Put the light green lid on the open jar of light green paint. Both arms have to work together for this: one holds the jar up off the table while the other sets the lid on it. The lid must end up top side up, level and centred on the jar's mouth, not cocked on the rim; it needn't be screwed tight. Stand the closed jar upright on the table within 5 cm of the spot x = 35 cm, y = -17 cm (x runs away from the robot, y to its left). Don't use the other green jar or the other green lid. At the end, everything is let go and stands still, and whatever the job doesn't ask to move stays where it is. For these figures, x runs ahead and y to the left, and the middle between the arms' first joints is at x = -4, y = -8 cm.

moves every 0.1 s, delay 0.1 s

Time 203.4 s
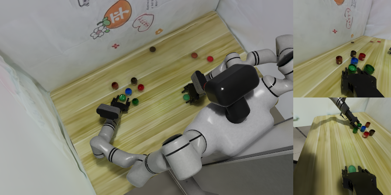C573 R549811350453587483466500594052e640735374 L471811348522555581597500474047e497746262

R500503499 L499502500
R500503499 L499502500e495497499
R499503499 L499502500e495497499
R500503499 L498503498
R500500500 L500500500
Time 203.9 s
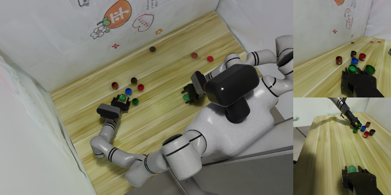C573 R549812350452586483466500594052e640735374 L471812349522554581597500474047e497745262

R500500500 L500500500500500500500
hold
hold
hold
hold
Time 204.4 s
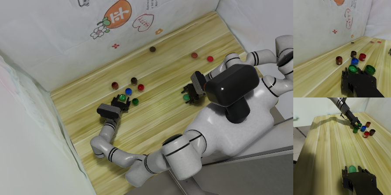C573 R549812350453587483466500594052e640735374 L471812349522554582597500474047e497745262

R500500500500500501494 L499500497
R500500500500500501493 L498500494
R501500500500500500470 L498500495500500500473
R500500500500500500473 L498500498500500500473
R500500500500500500483 L499500499500500500482
R500499500500500500486 L499499500500500500486
